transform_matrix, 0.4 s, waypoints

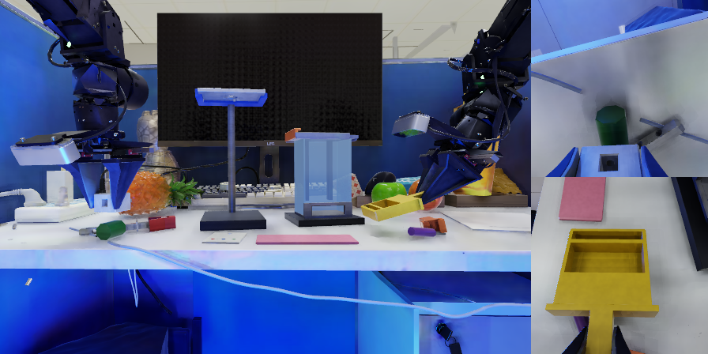R 429 -253 57, 0 64 -77, 100 1 1, 14. L 412 222 57, 5 -2 -100, 25 97 -1, 38. Camera -38 -13 99, 100 0 -2, 0 -100 -1
right matrix: -0.014 1.000 -0.004 0.429 0.769 0.013 0.639 -0.253 0.639 0.006 -0.769 0.057; gripper: 0.014
left matrix: -0.966 0.252 0.054 0.412 0.251 0.968 -0.021 0.222 -0.057 -0.007 -0.998 0.057; gripper: 0.038

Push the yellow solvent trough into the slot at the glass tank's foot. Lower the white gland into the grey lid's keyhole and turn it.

right matrix: -0.014 1.000 -0.003 0.429 0.769 0.013 0.639 -0.253 0.639 0.007 -0.769 0.058; gripper: 0.003
left matrix: -0.965 0.254 0.060 0.412 0.253 0.967 -0.022 0.223 -0.064 -0.006 -0.998 0.062; gripper: 0.027
